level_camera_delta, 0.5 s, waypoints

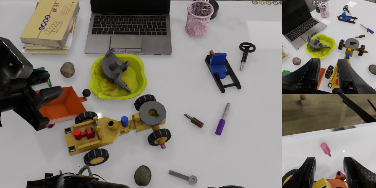R -179 668 201, -37 86 35, -93 -37 -7, 41. L -176 440 321, 54 57 62, 66 16 -73, 24. Camera 726, 0 83 56, 100 0 0

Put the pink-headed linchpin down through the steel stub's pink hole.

R500506498519473469499 L499500500500500500499
